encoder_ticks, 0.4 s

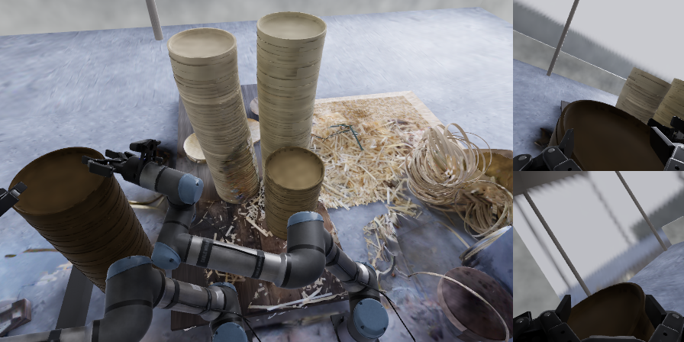R joints -15 -129 -35 -10 77 31, 415 561 736, 47 88 11, 77 -34 -53, 87. L joints 6 -123 -36 -9 -27 -38, 323 738 737, 93 -36 -10, -28 -85 45, 87. Camera -244 202 1320, 67 -11 -74, -16 -99 0
1880,584,1646,1939,2924,2395,87,2114,650,1639,1951,1735,1612,87

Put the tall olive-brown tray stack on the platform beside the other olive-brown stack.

1880,611,1636,1867,2914,2461,87,2131,648,1656,1992,1769,1471,88
